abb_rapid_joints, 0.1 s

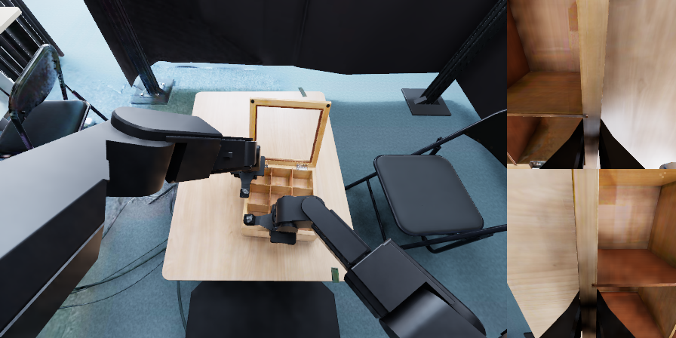R joints -10 6 36 -73 5 51 68, 393 -42 59, 0 4 -100, 100 -8 0, 12. L joints 54 -2 -113 42 -65 -33 32, 579 52 62, 10 -2 -100, 8 100 -2, 12. Torso joints 40. Base. Camera 219 27 735, 50 1 -87, 1 -100 -1
T_ROB_R: MoveAbsJ [-9.9,6.0,35.7,-72.7,5.1,51.3,67.8], vmax, fine, tool0;
T_ROB_R: g_MoveTo 12.0;
T_ROB_L: MoveAbsJ [54.3,-2.0,-113.1,42.1,-64.6,-32.8,31.7], vmax, fine, tool0;
T_ROB_L: g_MoveTo 11.9;
Set_torso [40.0];
Set_base [0.0,0.0,0.0];

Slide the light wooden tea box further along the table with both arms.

T_ROB_R: MoveAbsJ [-10.0,6.0,35.8,-72.6,5.1,51.3,67.7], vmax, fine, tool0;
T_ROB_R: g_MoveTo 9.2;
T_ROB_L: MoveAbsJ [54.3,-2.0,-113.1,42.0,-64.5,-33.1,31.8], vmax, fine, tool0;
T_ROB_L: g_MoveTo 7.9;
Set_base [-0.2,8.0,-0.1];
